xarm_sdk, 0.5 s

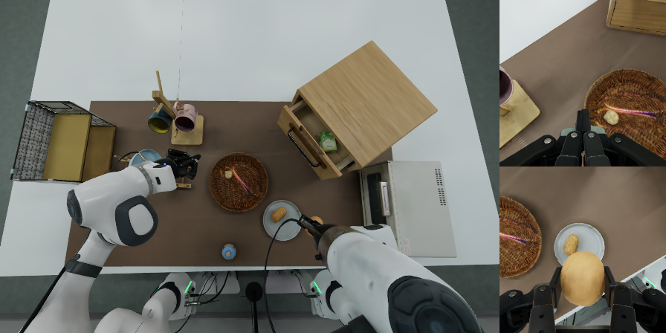R 376 -171 359, 7 -7 -100, -56 -83 2, 45. L 600 199 259, 46 -46 -76, -70 -72 1, 0. Camera 465 13 868, 16 -1 -99, -1 -100 1
right.set_servo_cartesian([376.0, -170.9, 358.9, 178.9, -5.3, -33.6])
right.set_gripper_position(438)
left.set_servo_cartesian([599.9, 199.3, 258.9, 179.5, -40.4, -44.0])
left.set_gripper_position(3)

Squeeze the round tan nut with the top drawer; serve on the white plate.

right.set_servo_cartesian([310.1, -147.1, 213.5, 179.7, -1.4, -17.4])
right.set_gripper_position(54)
left.set_servo_cartesian([602.1, 306.8, 276.8, 180.2, -34.7, -37.4])
left.set_gripper_position(0)
